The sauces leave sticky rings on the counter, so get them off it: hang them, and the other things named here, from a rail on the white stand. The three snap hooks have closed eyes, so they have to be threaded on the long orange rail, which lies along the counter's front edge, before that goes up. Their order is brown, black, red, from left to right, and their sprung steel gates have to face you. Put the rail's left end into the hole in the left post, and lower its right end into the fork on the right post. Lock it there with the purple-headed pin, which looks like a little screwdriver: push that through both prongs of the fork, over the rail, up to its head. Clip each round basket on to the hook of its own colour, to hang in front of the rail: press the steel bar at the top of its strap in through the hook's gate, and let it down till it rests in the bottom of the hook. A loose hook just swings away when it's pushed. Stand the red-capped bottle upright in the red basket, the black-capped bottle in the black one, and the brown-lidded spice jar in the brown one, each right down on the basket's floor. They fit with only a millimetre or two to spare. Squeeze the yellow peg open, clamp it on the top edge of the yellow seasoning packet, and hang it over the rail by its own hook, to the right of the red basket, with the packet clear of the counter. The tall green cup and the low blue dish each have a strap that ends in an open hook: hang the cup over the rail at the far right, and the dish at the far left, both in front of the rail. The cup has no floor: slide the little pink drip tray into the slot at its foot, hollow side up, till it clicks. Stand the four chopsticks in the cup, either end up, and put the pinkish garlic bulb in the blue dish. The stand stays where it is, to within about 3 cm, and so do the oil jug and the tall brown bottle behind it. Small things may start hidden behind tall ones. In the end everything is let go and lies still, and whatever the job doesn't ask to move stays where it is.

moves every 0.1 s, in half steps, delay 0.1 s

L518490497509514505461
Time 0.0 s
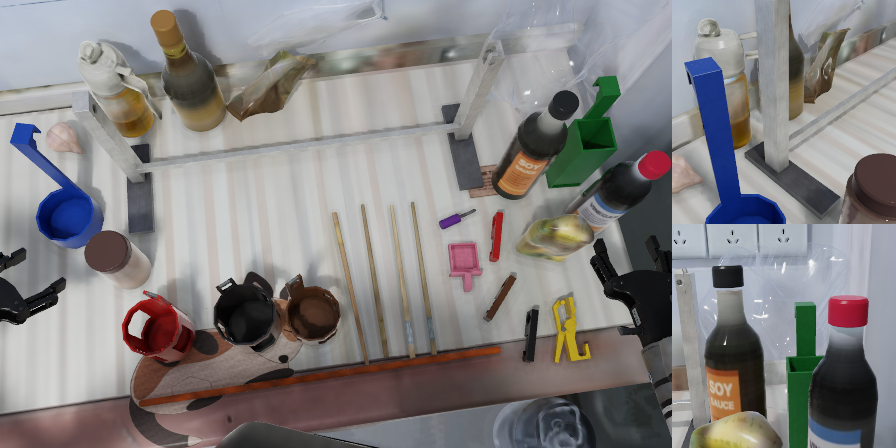C572 R598693308494528596600500506063e565684193 L405693299545560566582501443063e401672216

L536482495515526508461
L563470490524544513472
L583462487531556518491
L601464485531564520500e484490513
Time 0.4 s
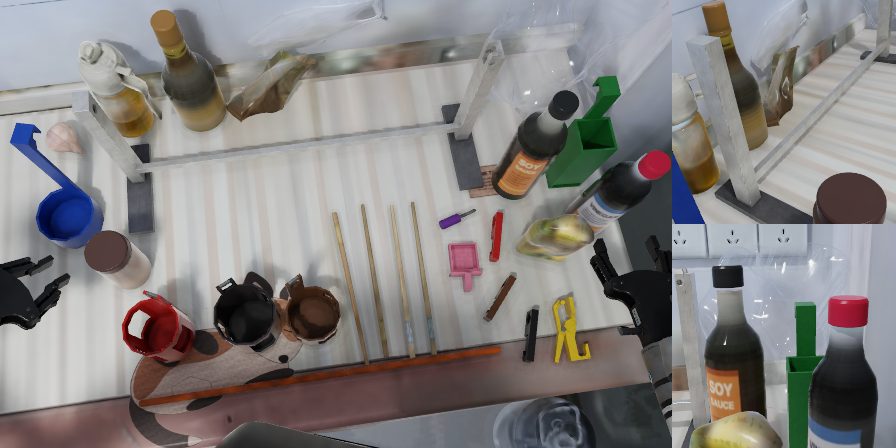C572 R598693308494528596600500506063e565684193 L417688297558555561562520424024e400671218

L609468484530566524500e480488517
L610474481530566526500
L610482477530568526500
L603492474528568524500
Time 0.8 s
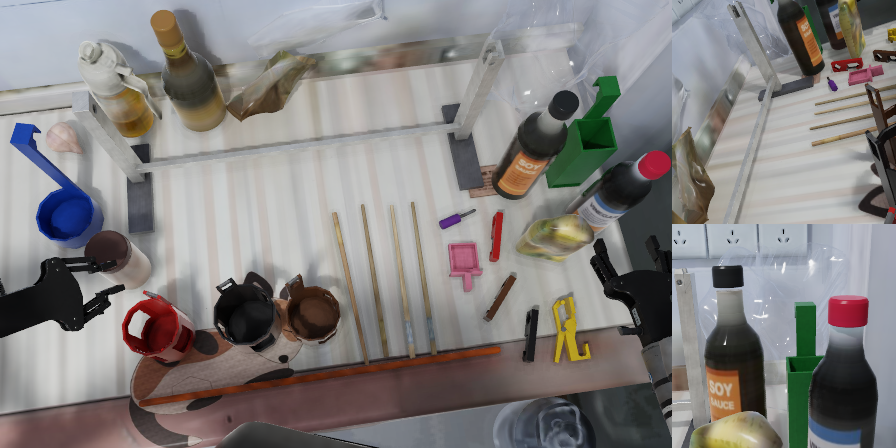C572 R598693308494528596600500506063e565684193 L442683292574556538509547412024e397669226

L595498474526568524500e478482554
L589506472526568522500e476476556
L583510471526566522500
L578512470525566520500
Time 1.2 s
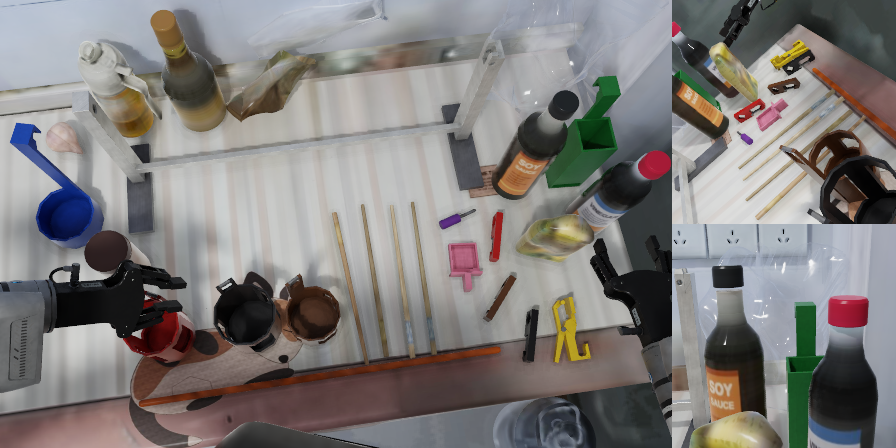C572 R598693308494528596600500506063e565684193 L458684286577563514467558426024e395667237

L576512468527570520500
L574514467529570520500e508472590
L572516467529570518500e514466591
L564518470529570518500
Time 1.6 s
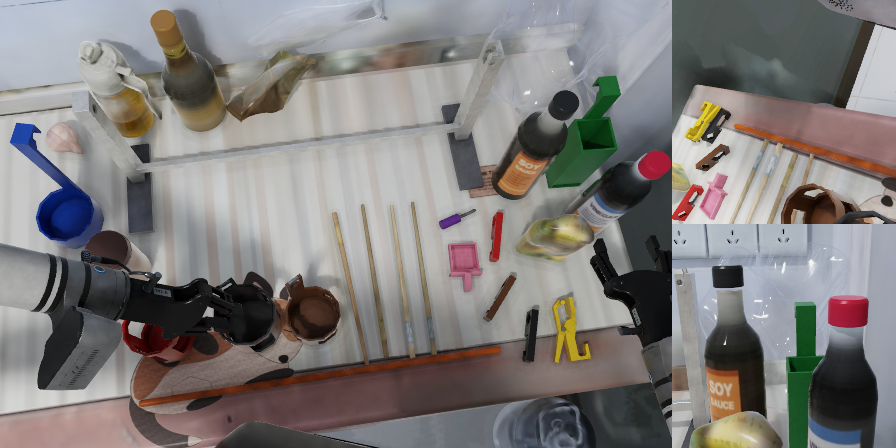C572 R598693308494528596600500506063e565684193 L473688279568572490430562465024e399664255

L561518473529570516500
L551524474529570516500
L545528475526572514500e559464580
L537530478526572514500e559460572
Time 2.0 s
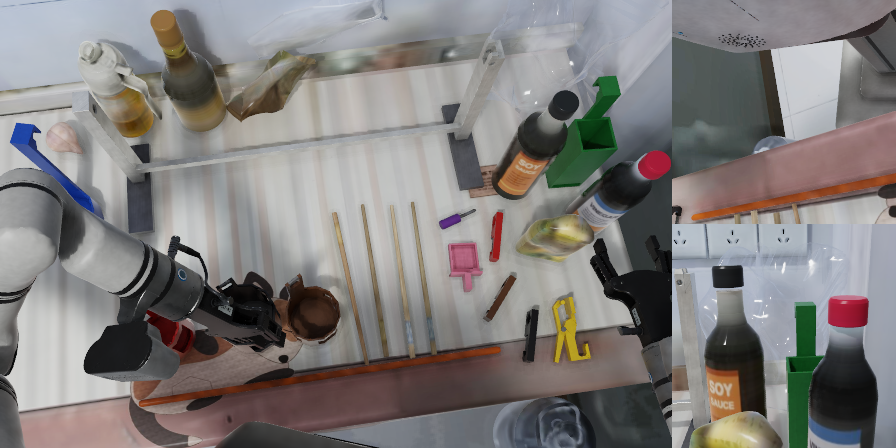C572 R598693308494528596600500506063e565684193 L484693273550583474418555517024e409658272

L532532483528570514500
L528534486526570514500
L522536487525570516500
L521536489525570516500e581462540
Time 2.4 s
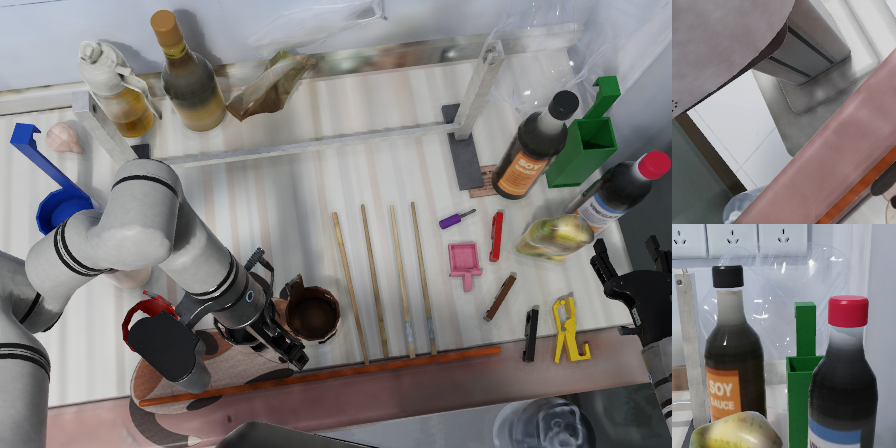C572 R598693308494528596600500506063e565684193 L489701270526592471435539565024e424651284

L519536489524570515500e580460532
L519534493524566515500
L517532493522564515500
L514524496516550512500
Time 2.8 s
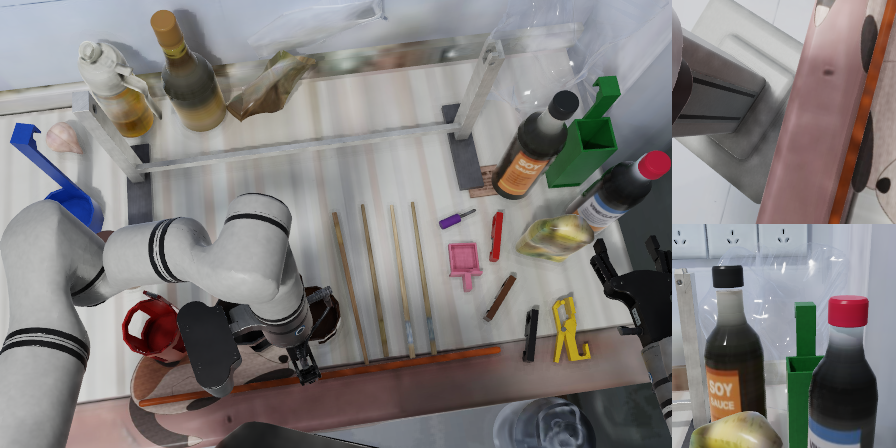C572 R598693308494528596600500506063e565684193 L492708268503598480471520594024e439646289

L508516499511534508500
L504508501507518505500e523480505
L502502500502506502500e507484505
hold
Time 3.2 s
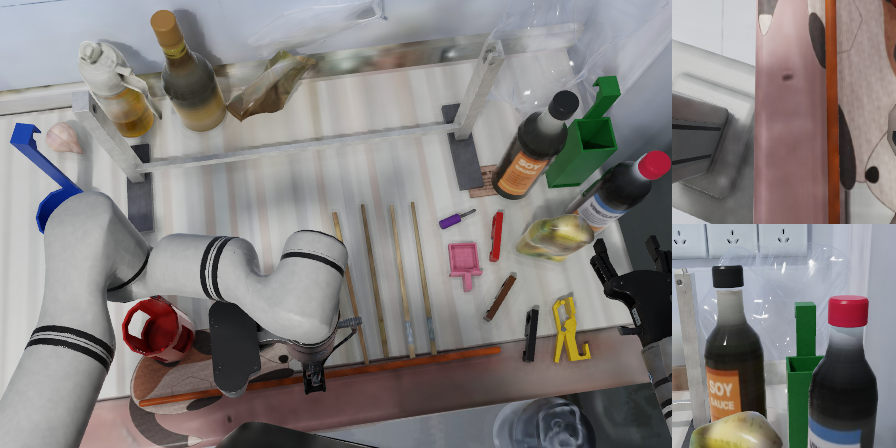C572 R598693308494528596600500506063e565684193 L493710267497599485485515598024e447643289

hold
hold
hold
R494496485491500505463 L487518496506500501500
R489492467479498511463 L474538492512500502500
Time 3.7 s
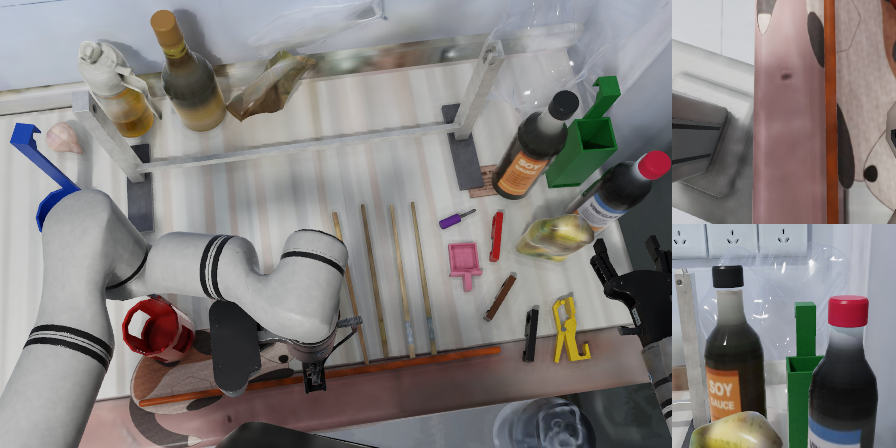C572 R597693307494529595600504505052e568683192 L492711267497599487485513598024e446644289

R483490454466498513475e574470469 L463552485514500502500
R482490448456500517493e600458481 L461556484514500502500
R481492454449502514500 L476548487508500501500
R482492464447504512500 L493538493
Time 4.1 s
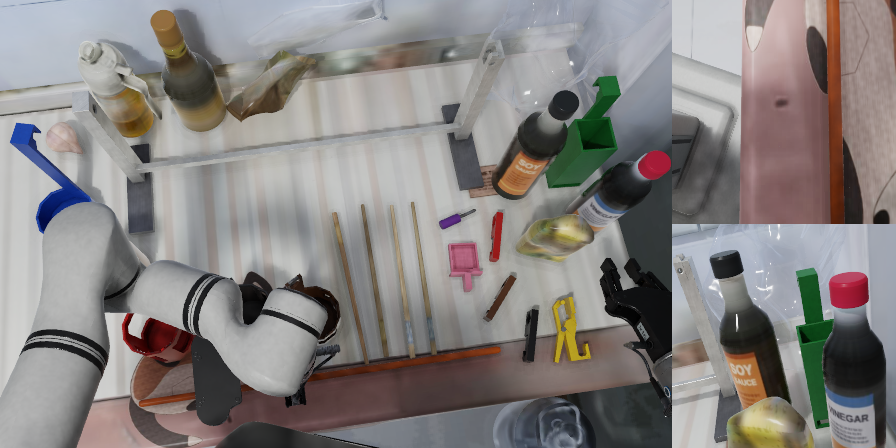C572 R592692297488555583598522500027e583676192 L485722265495600496485503599024e443649287

R480492475449504510500 L500524498
R481494479449506510500 L500514498
R475500484449508510500 L502506500498500500476
R472502486449508508500 L502504500498500500476
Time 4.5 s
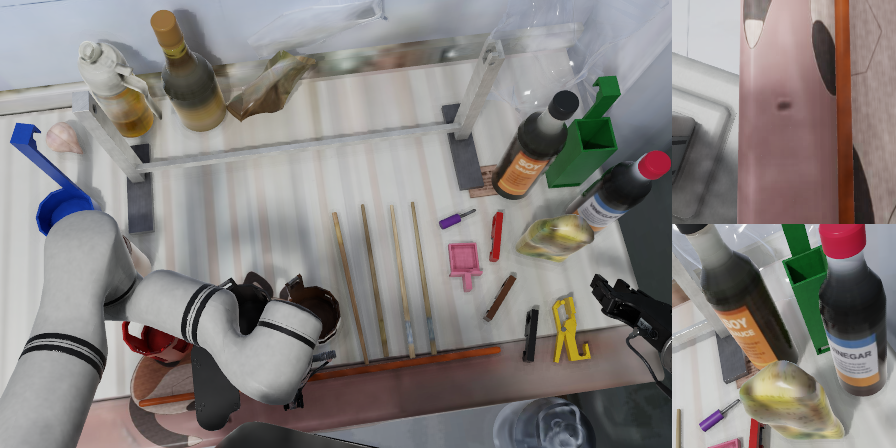C572 R587692292485583554593530481027e601661211 L485725265495600496485503599012e441651286

R462512492449510510500 L500502498500500500486
R453518495449512510500 L502502498500500500491
R439534497449514510500 L502502498500500500491
R429546501449514510500e476456595 L502502498500500500491
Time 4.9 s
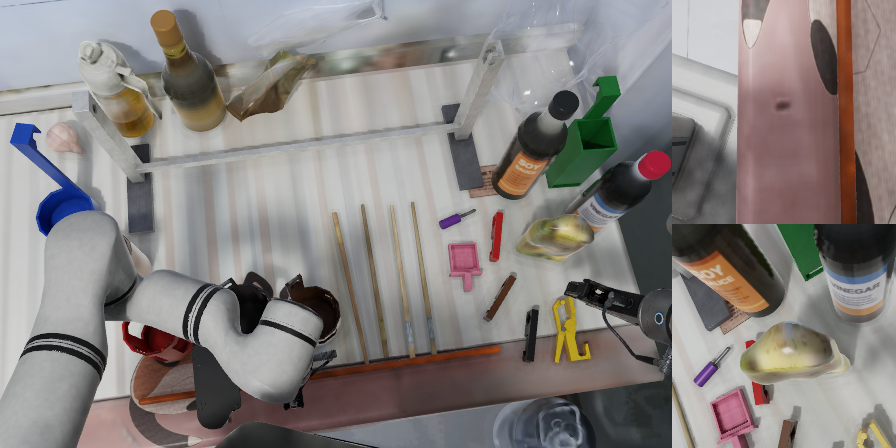C572 R578697290482595526588527462027e603651230 L485725265495600496485503599009e441650287

R423550498451512509500e466462584 L499478508
R425542499455514509500 L499456518
R437530497464510505500 L517426507493502507491
R453520495474506504500 L536410484486506512491
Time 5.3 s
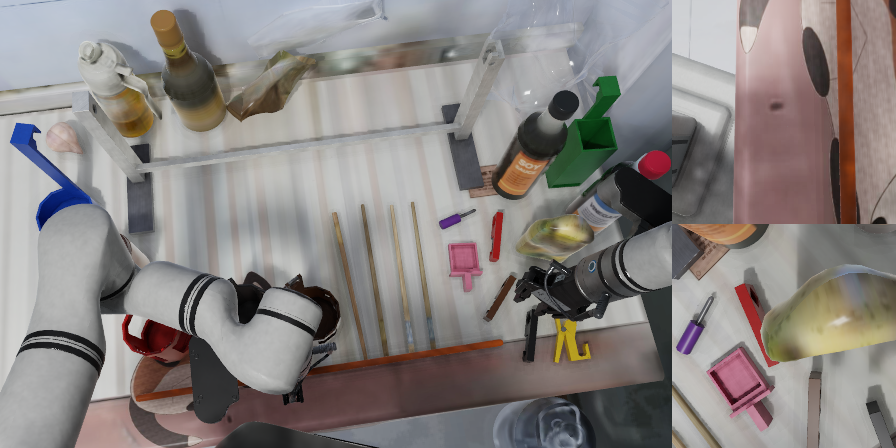C572 R564706289477597496582517446027e596646245 L486717266493600493484505599009e443645288

R477508497488502502500e489484520 L506400499493506505491
R492504499e505484503 L458398527502502498491e459416526
L439398540507498495491e433404526
L450396532509496493491
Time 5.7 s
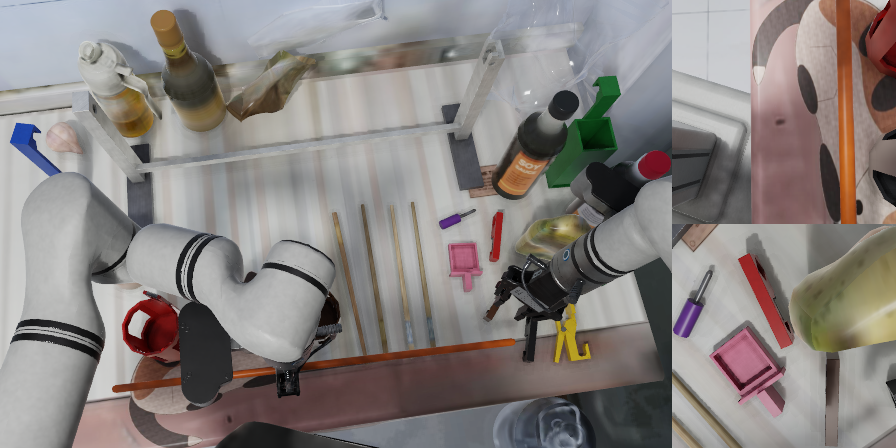C572 R561708288477597491582514444027e593644249 L482696269493599491487508599009e443632292

L461420520509498495491
L468446515508498499491
Re508488499 L485474508e475456498
Re508490497 L495492505e484470498
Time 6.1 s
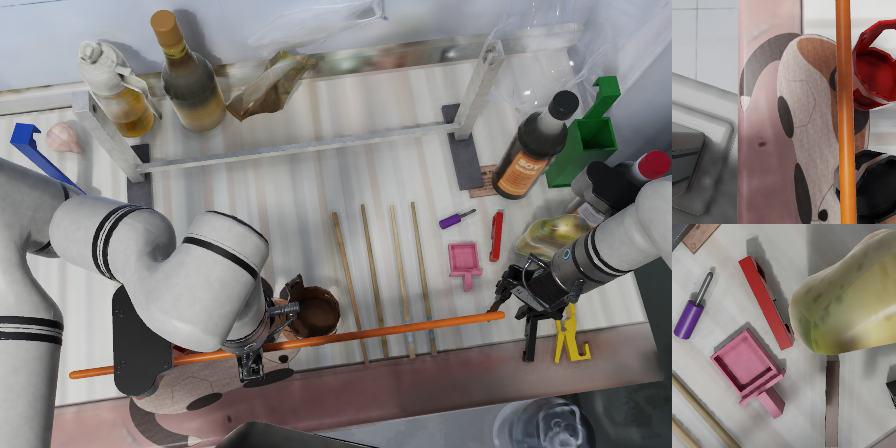C572 R561708288477597490582514444027e594643249 L476685271495600495486504599009e436621293

hold
hold
hold
R503518510
R505538519
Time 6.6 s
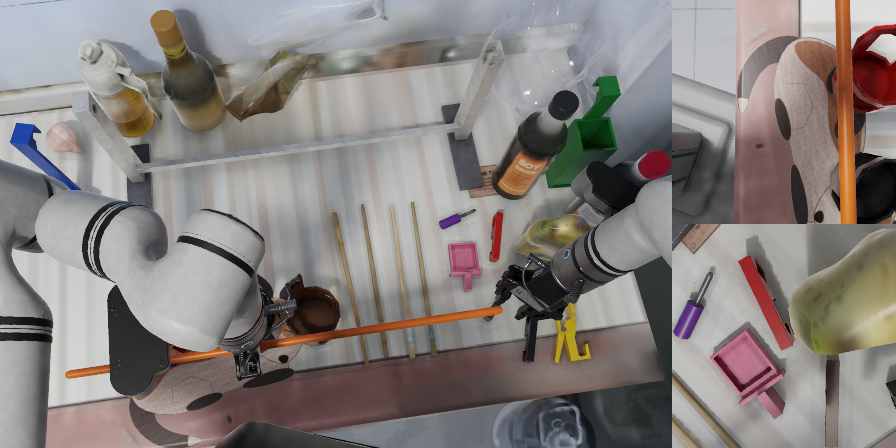C572 R562709290477597491582515444027e594643249 L476684272495600496485504599009e435619293

R503554522500502498500
R502556524
R496550513
R490544501
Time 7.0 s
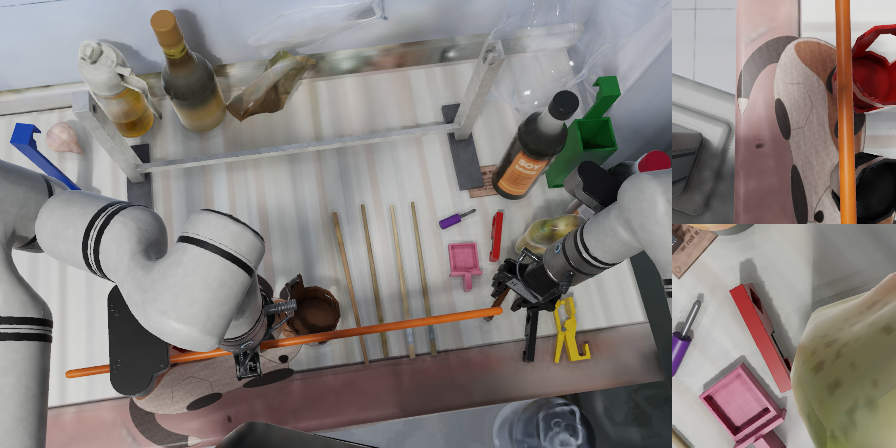C572 R562720294477597492581514443027e591646250 L476684272495600496486504599010e435619293

R489530496
R495520495
R497508496500500500474
R499506496500500500474
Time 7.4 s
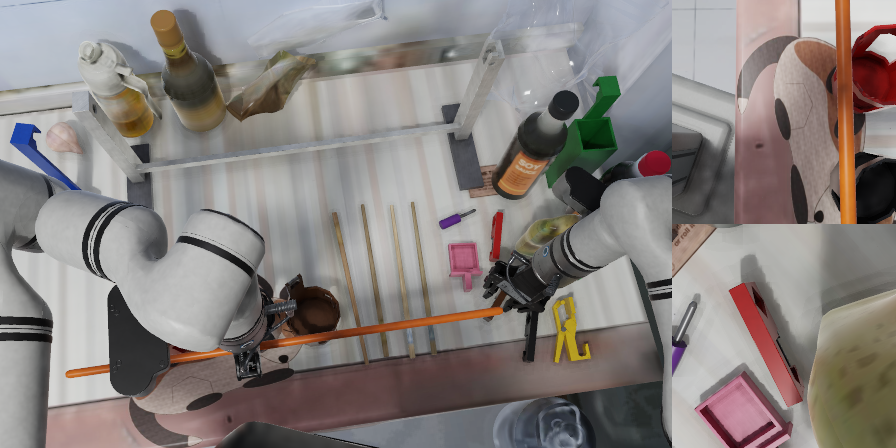C572 R561723294477597492581514443013e590647250 L476684272495600496486504599010e435618293

R501504496500498500485
R502502498500500500492
R502502498500500500492
R500502498500500500492
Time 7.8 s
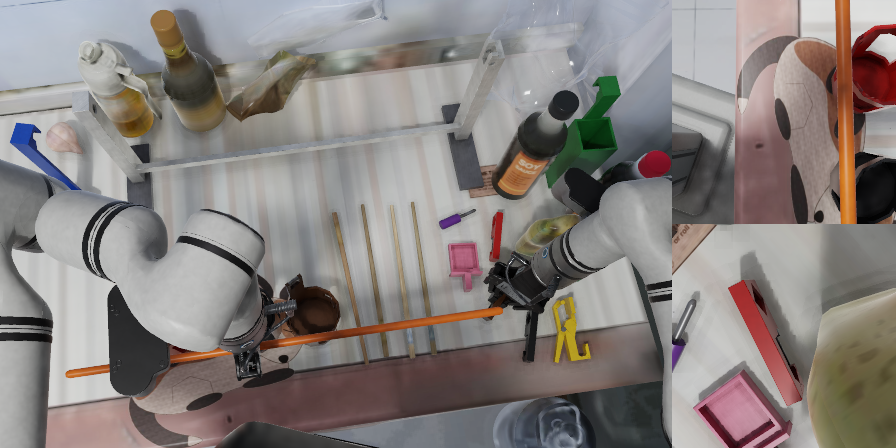C572 R561723294477597492581514444010e590647250 L476684272495600496486504599010e435618293

R500478498500498500492
R501452496500496500492
R499432496505462503492
R499428494507432507492
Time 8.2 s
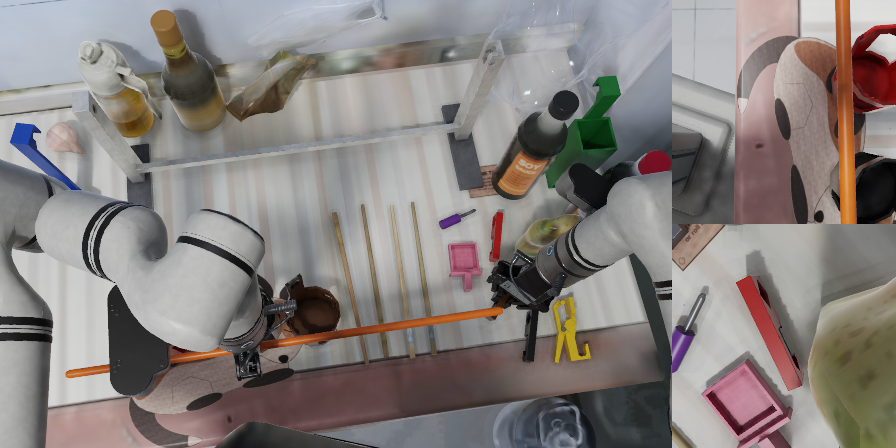C572 R562715293478597490588516454010e590644251 L476684272495600496486504599010e435618293

R499446492507422509492
R502464490507420509492
R500478490507420509492
R499480494507418509492
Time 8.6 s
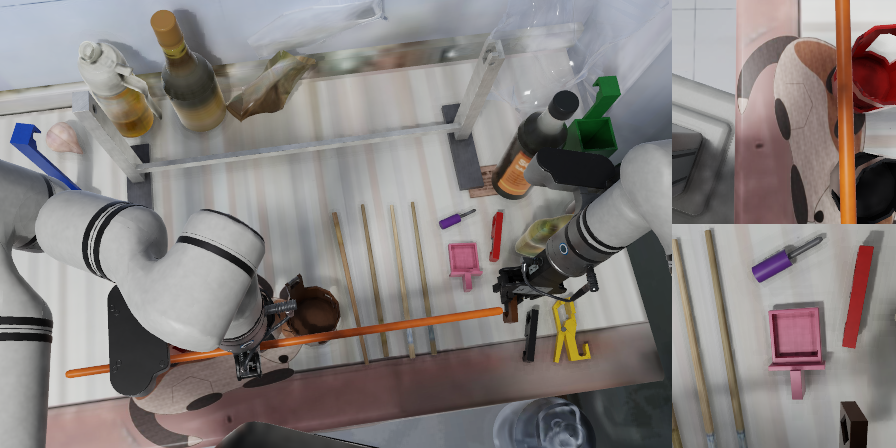C572 R561707291479596483596523513010e589637256 L476684272495600496486504599010e435618293

R499484494507418509492
R499486494507418509492
R499488494505418509492
R497490494505418509492
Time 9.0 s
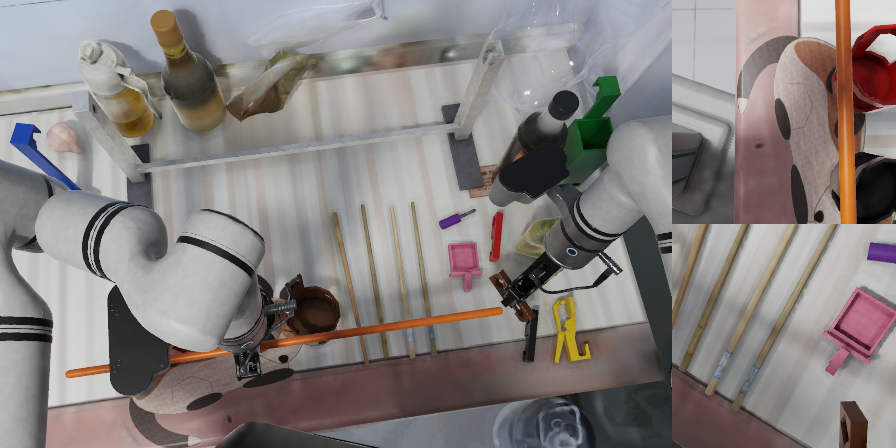C572 R562704290485596477568527568010e585633259 L476684272495600496486504599010e435618293

R497490496505418509492
R499490496505416509492
R500490498506416511492
R500492498506416511492e498482502
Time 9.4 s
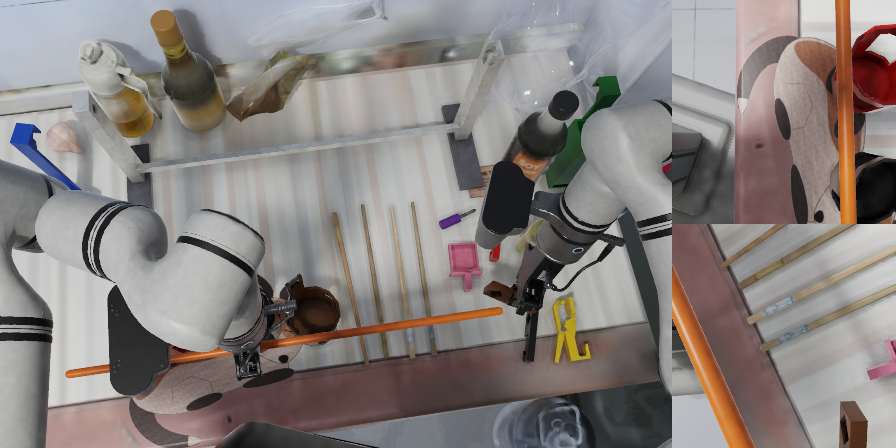C572 R562702290492596475513526596010e582629261 L476684272495600496486504599010e435618293

R500492498506418513492e500480502
R498488502506418515492
R502486502506418513492
R502484502504418514492
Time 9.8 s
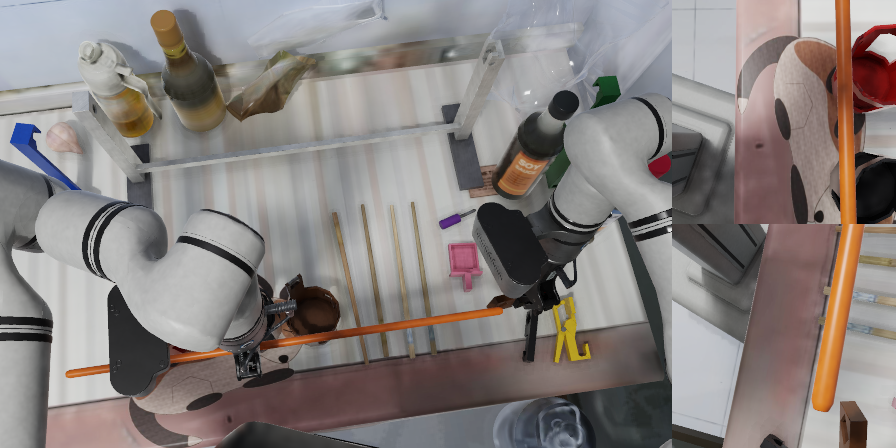C572 R562700290498597476451520585010e582626261 L476684272495600496486504599010e435618293

R506480501502418514492
R508476501502418514492
R509470503502418516492
R509466503500418516492
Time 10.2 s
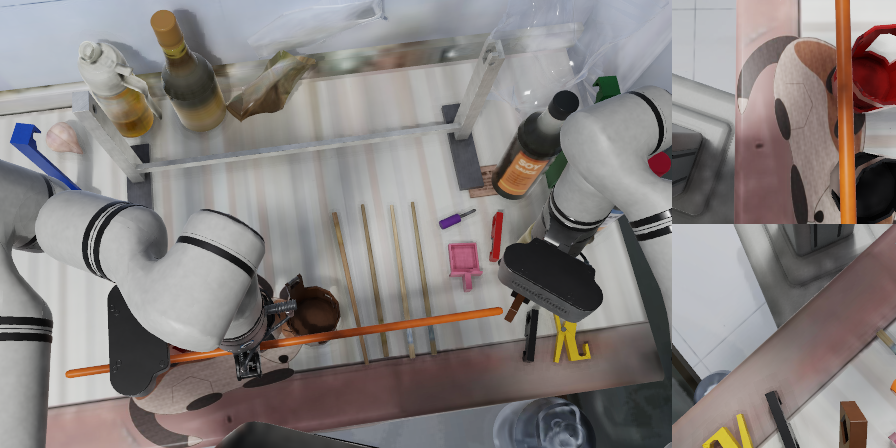C572 R563695291501597478409510540010e582623262 L476684272495600496486504599010e435618293

R498462500500422514492
R486460498500426514492e492462503
R467472495500450510492e486468504
R455482497501476504492
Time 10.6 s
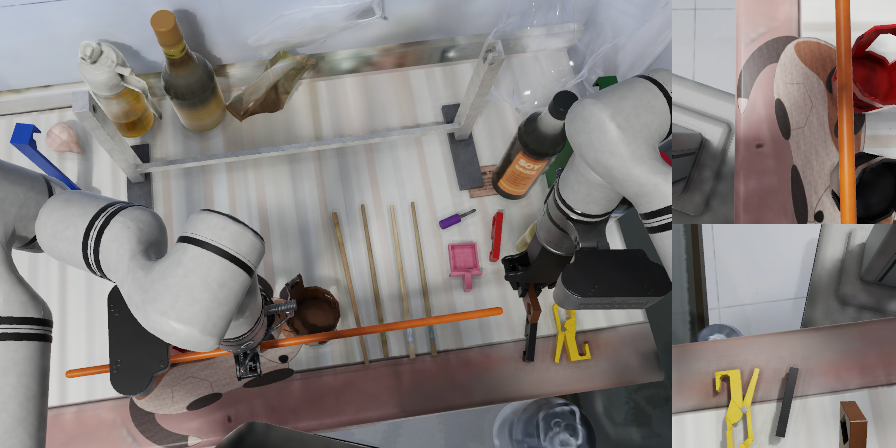C572 R561688290503598478400501491010e581618262 L476684272495600496486504599010e435618293

R469494497500488502492
R487500496
hold
hold
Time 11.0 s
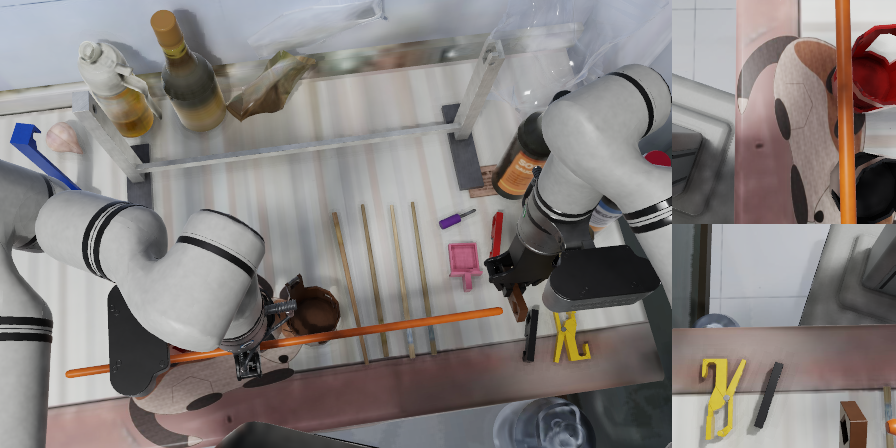C572 R557687290503598479401500486010e579617263 L476684272495600496486504599010e435618293

hold
R485498494
R469496493500500502492
R458496492
R459498494
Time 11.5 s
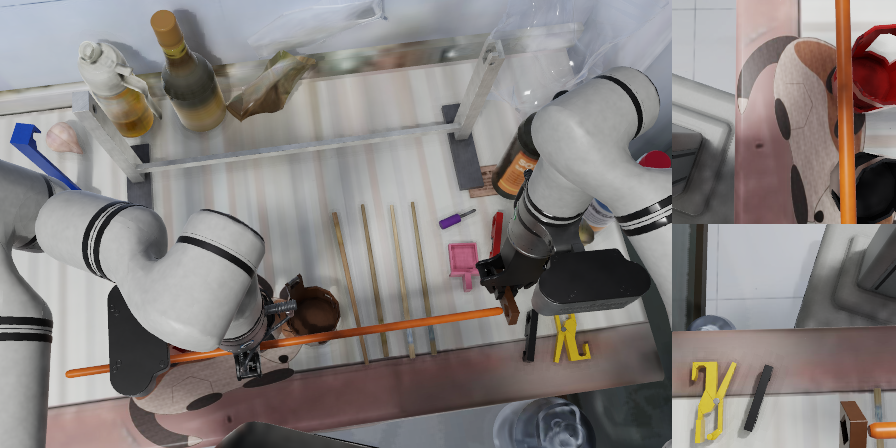C572 R552687289502598479401500487010e577617264 L476684272495600496486504599010e435618293

R446498494
R432498492e467484511
R409500487e452484515
R397498487
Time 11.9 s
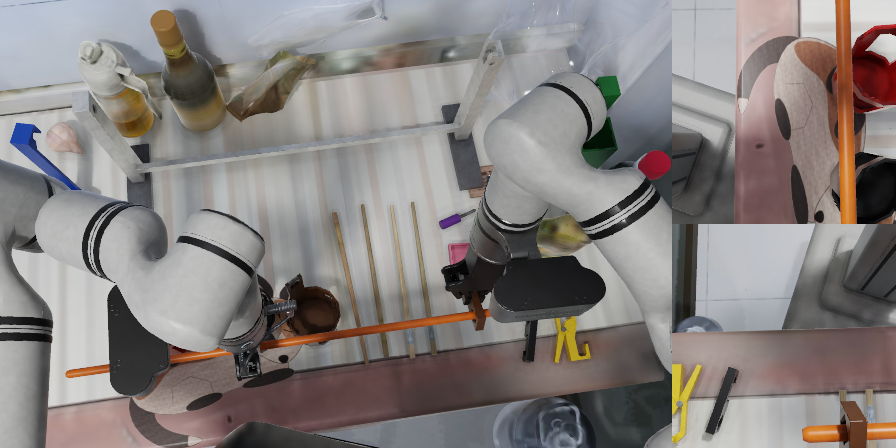C572 R539687287502598479401500488010e570616266 L476684272495600496486504599009e435618293

R388500484
R390502484
R392502484
R394500484
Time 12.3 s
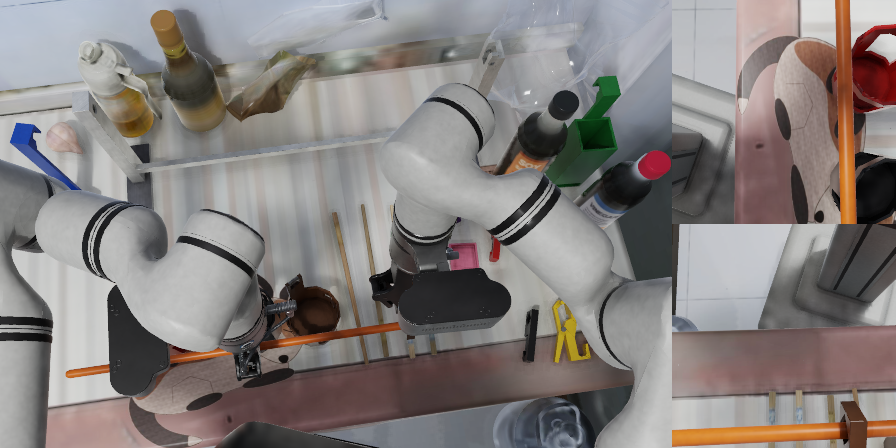C572 R518687284502598479401499488010e556615268 L476684272495600496486504599009e435618293

R417500486
R440500489
R471500494500500500518
R488498498500500500518
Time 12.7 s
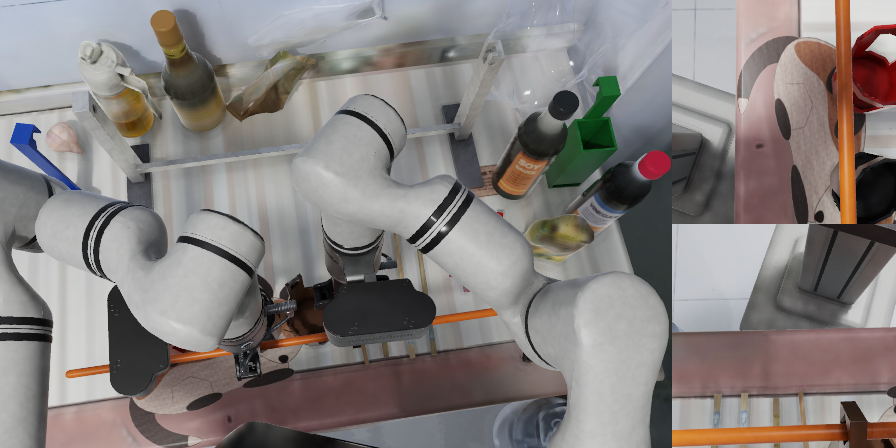C572 R505687282502598479401499487012e545614268 L476684272495600496486504599010e435618293

R498498500500500500514
hold
hold
hold
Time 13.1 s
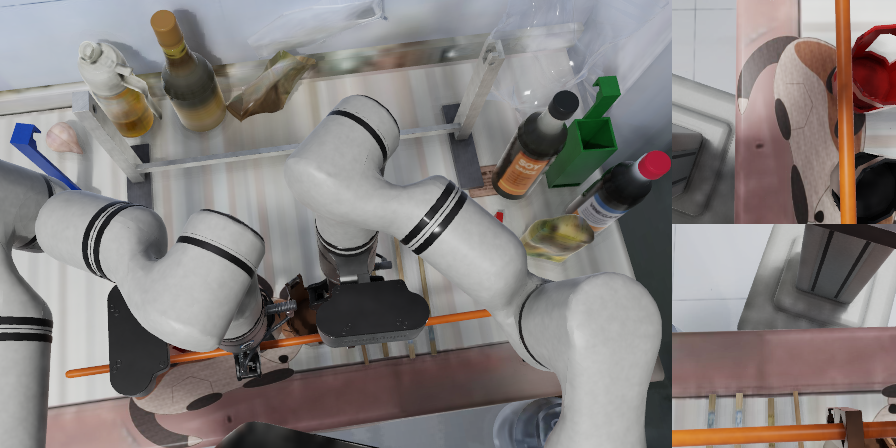C572 R505687282502598479401499487026e544614268 L476684272495600496486504599010e435618293

hold
hold
hold
hold
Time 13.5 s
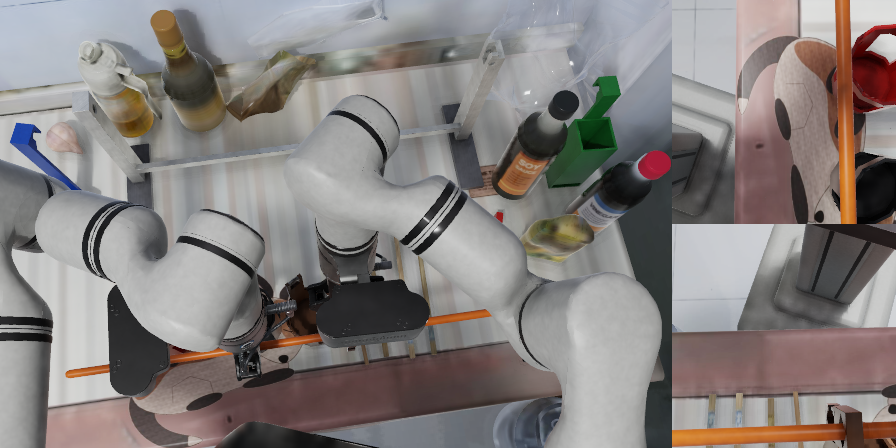C572 R505687282502598479401499487026e544614268 L476684272495600496486504599010e435618293

hold
hold
hold
hold
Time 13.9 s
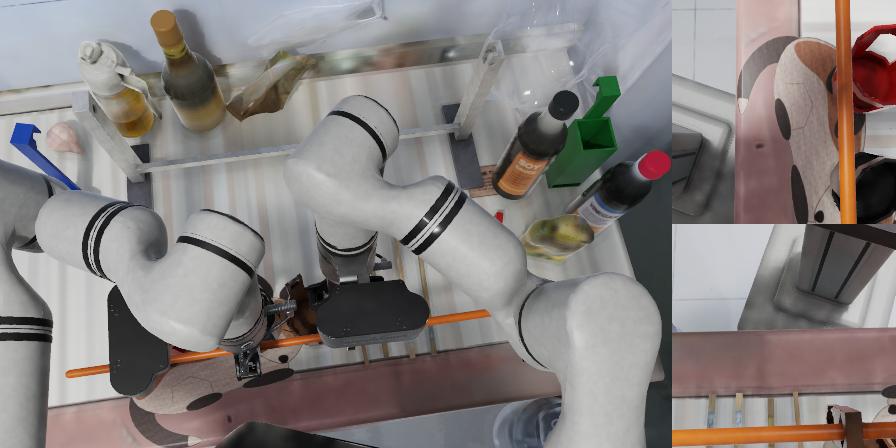C572 R505687282502598479401499487026e544614268 L476684272495600496486504599010e435618293

hold
hold
R499476506
R500452512
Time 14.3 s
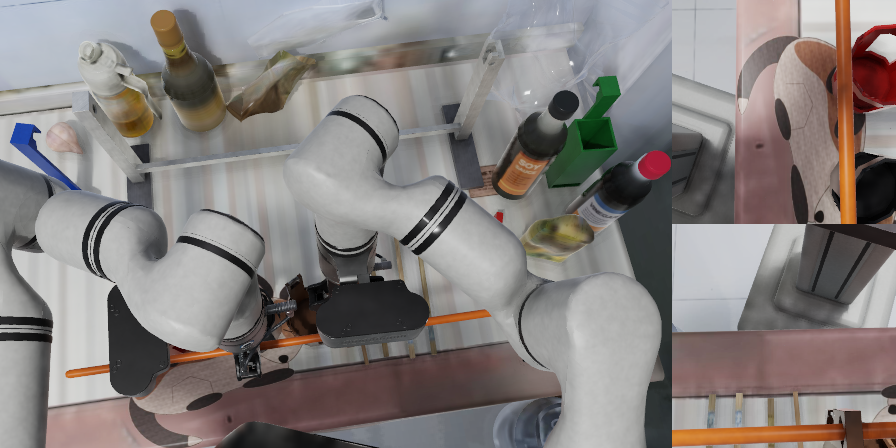C572 R505685282502598479401499486026e546613268 L476684272495600496486504599010e435618293

R533452517505506503500
R568466522509510505500
R600514521509512507500
R607552514511512506500
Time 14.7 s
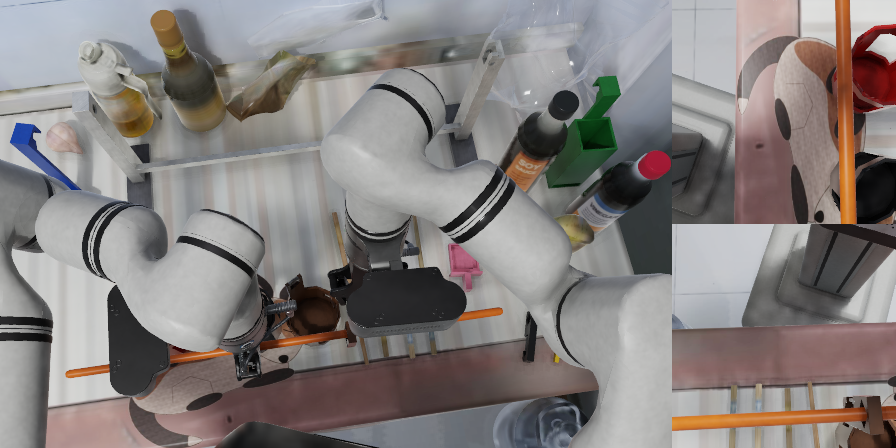C572 R518682286498599485401497490026e559613266 L476684272495600496486504599010e435618293

R615570511507514505500
R615568513503514504500
R618564517498516500500
R620560516493518497500
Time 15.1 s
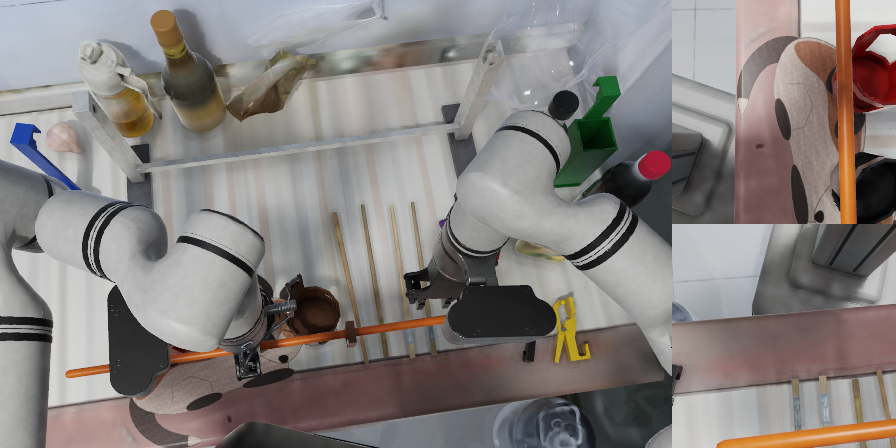C572 R537693288495599486400495496026e578619263 L476684272495600496486504599010e435618293

R621556514491524495500
R621552510491528493500
R618550502493526493500
R611550495495524495500
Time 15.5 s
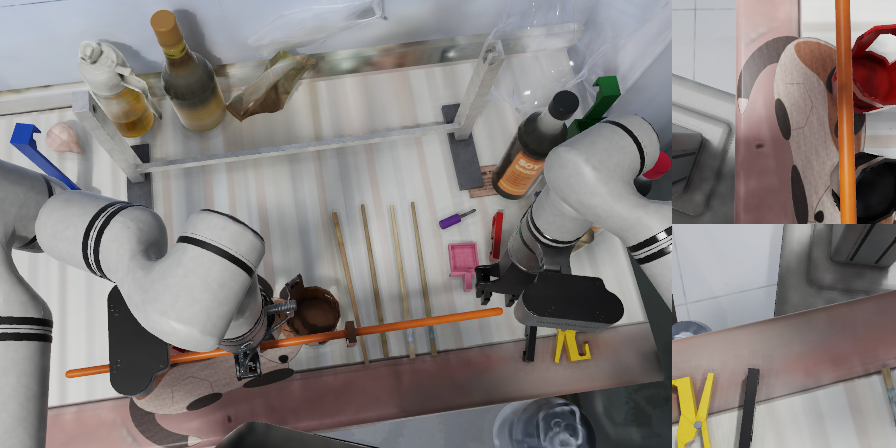C572 R561704290496598481401499512026e587624259 L476684272495600496486504599010e435618293

R586540493497518496500
R566530494497512496500
R532514499
R516506500
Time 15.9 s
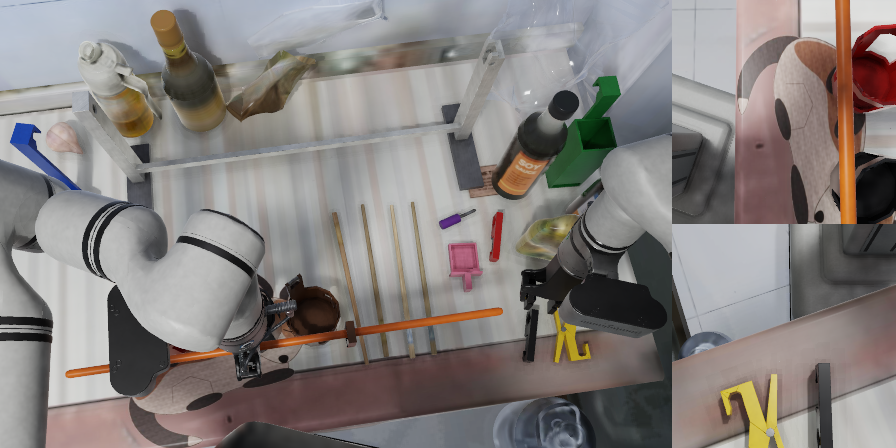C572 R574710289497598480402501520026e592627255 L476684272495600496486504599010e435618293

R504502499
hold
hold
hold
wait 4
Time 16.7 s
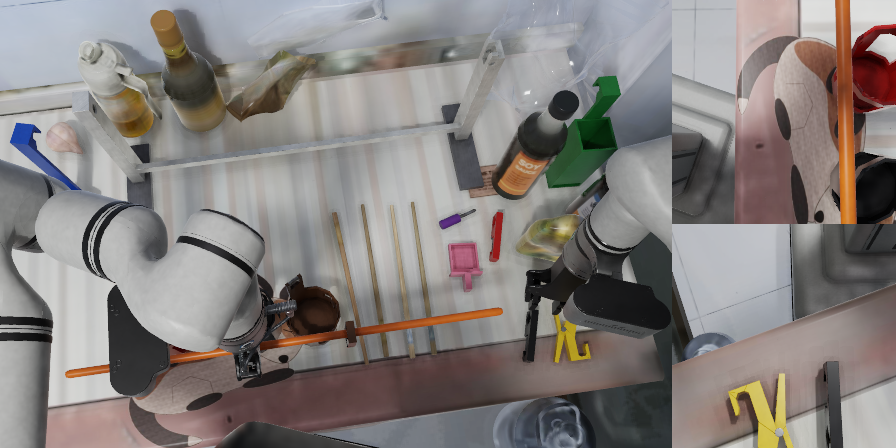C572 R574710289497598480402501520026e593628254 L476684272495600496486504599010e435618293

hold
R497516482
R493532467
R493544455
R495548454
R499548470
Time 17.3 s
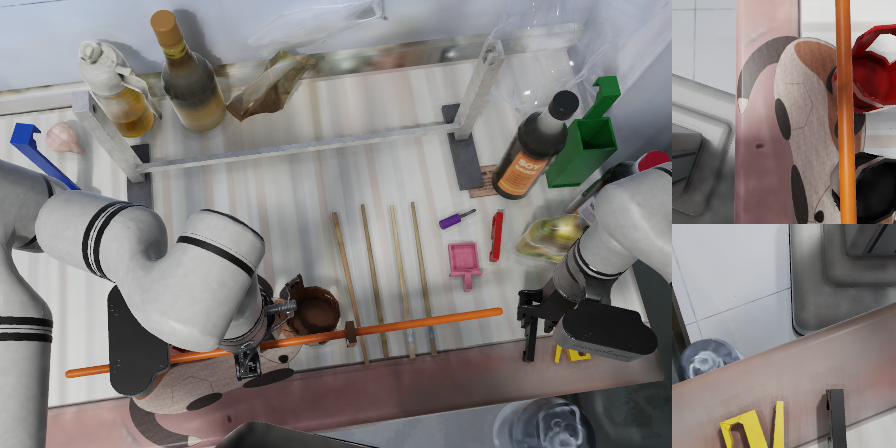C572 R572718281497598480402501520026e596631251 L476684272495600496486504599010e435618293

R502546486
R497528494500500500475
R495510497500500500475
R498500500500500500486
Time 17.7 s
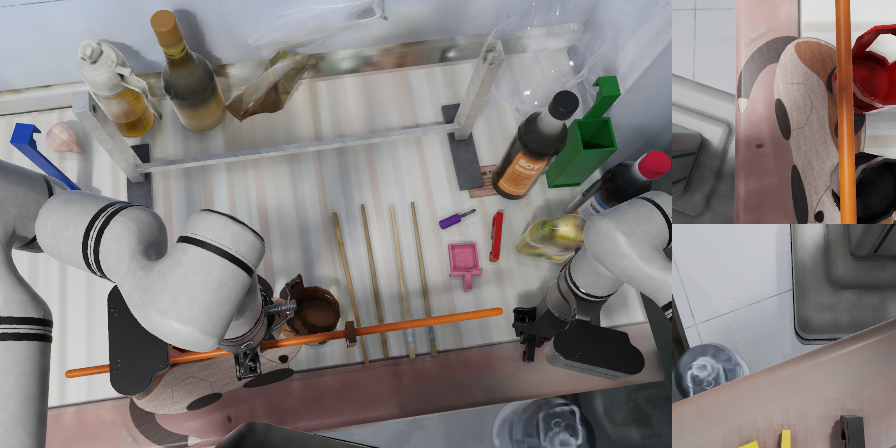C572 R572723279497598480402501521010e598634248 L476684272495600496486504599010e435618293

R500500500500500500492
R500500500500500500492
R498500500500500500492
R498476500
R498450502500502500492
R495430509501532494492
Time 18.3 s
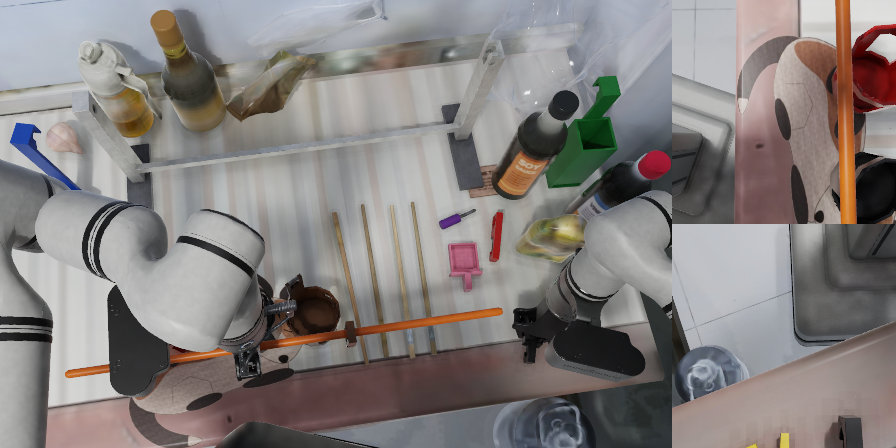C572 R572718279496598480404502527010e598631249 L476684272495600496486504599010e435618293

R492424513500560486492
R490444516500570484492
R488466516502576484492
R490478512501578482492
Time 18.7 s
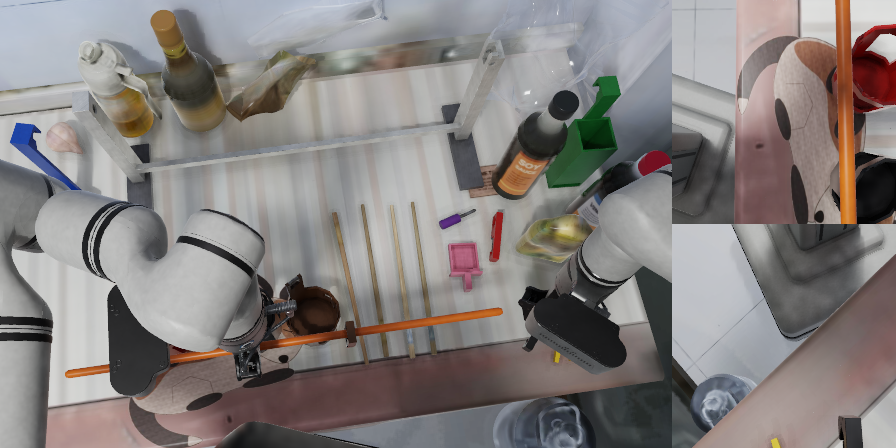C572 R570708281498598481434513574010e597627251 L476684272495600496486504599010e435618293

R490478512499578482492e488502512
R490478512500578484492e486504514
R489480510500578484492
R490476512499578482492
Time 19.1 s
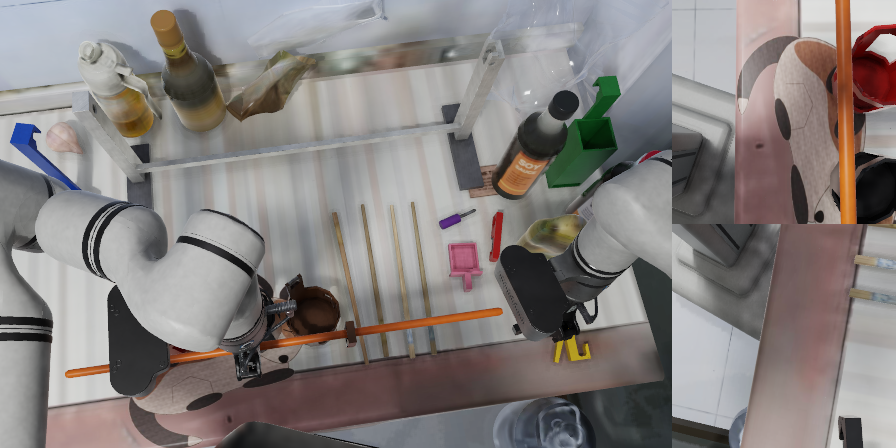C572 R569705283499598482482518597010e595626253 L476684272495600496486504599010e435618293

R490474512499578482492
R488474512499578482492
R487474510499578482492
R488470512500578484492
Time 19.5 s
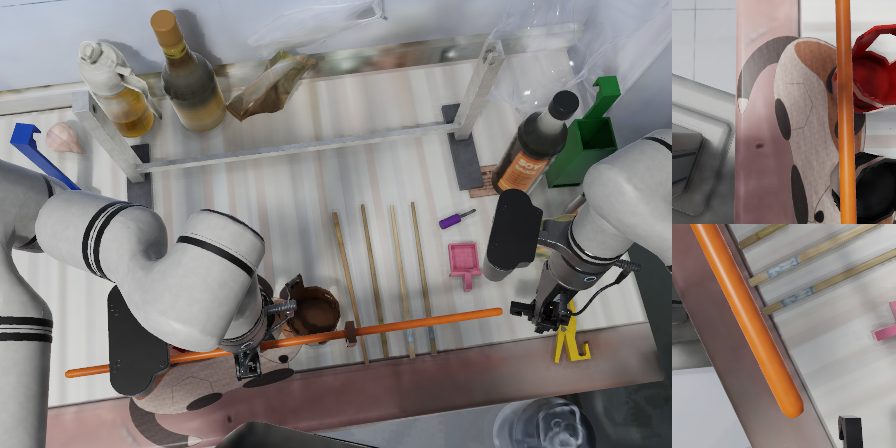C572 R567699285501598481544516588010e591623256 L476684272495600496486504599010e435618293

R490468514500578484492
R492464515499578482492
R491462518499578482492
R478462515500574484492
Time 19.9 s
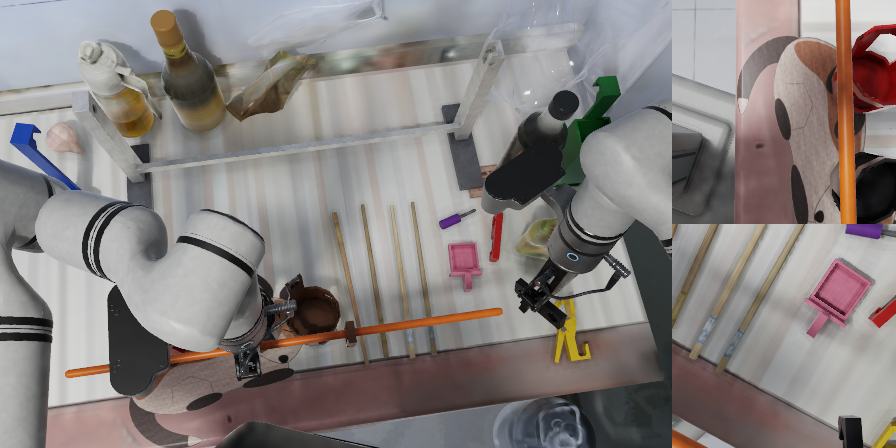C572 R566693288502598480588508546010e586619259 L476684272495600496486504599010e435618293

R463462512498570484492
R450474504499542490492
R445488498499514496492
R465496495
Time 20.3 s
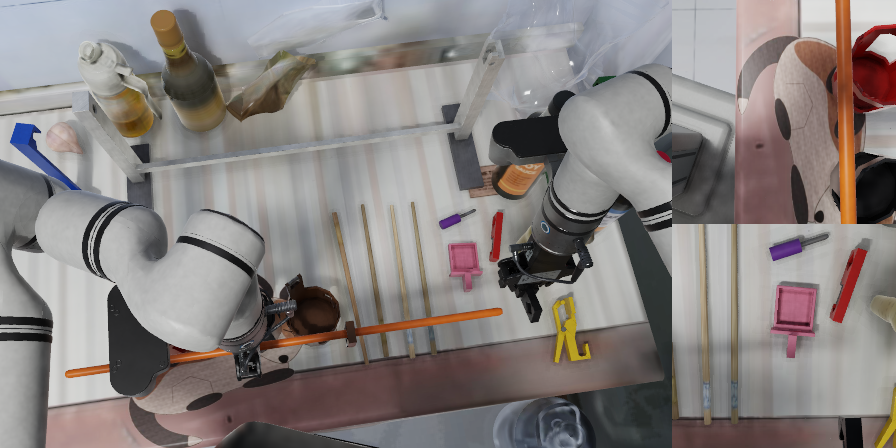C572 R558688290502598479599500513010e580615262 L476684272495600496486504599010e435618293

R486498498e494488501
Re500488498
R496496503
R498496502
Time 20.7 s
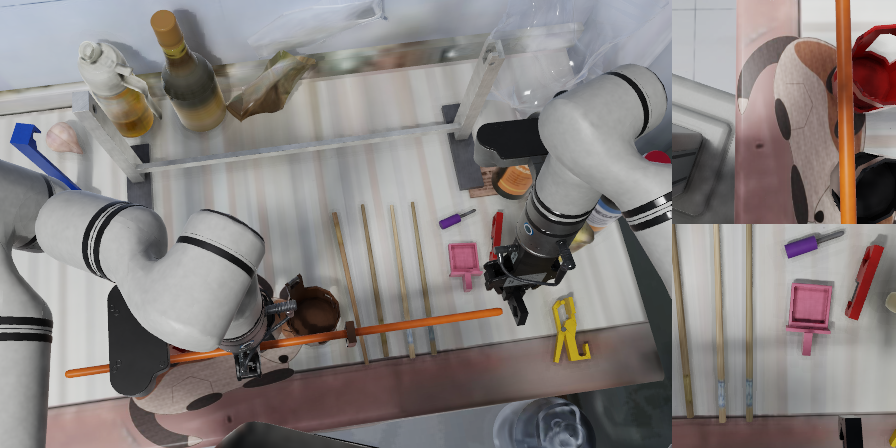C572 R556688289502598478599501514010e579615263 L476684272495600496486504599010e435618293

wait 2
R484500500
R467500499
R457502496
R457500494
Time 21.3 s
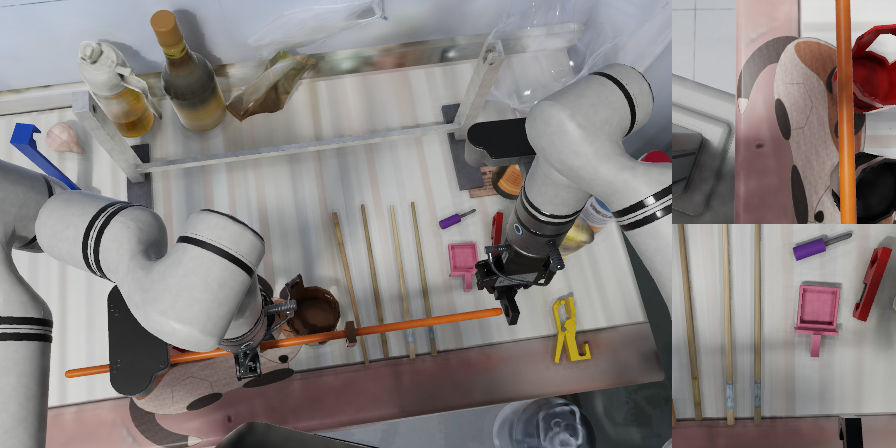C572 R552688289503598479599500513010e576614264 L476684272495600496486504599010e435618293

R444500492
R430500490e469490511
R407500488e451490513
R397498485
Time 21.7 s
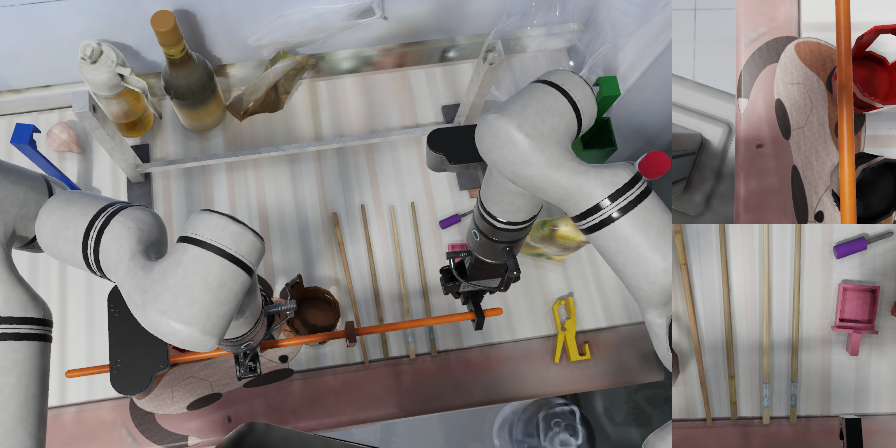C572 R539688287503598479599500512010e569614266 L476684272495600496486504599010e435618293

R392500484
R397500485
R417500488
R438500489
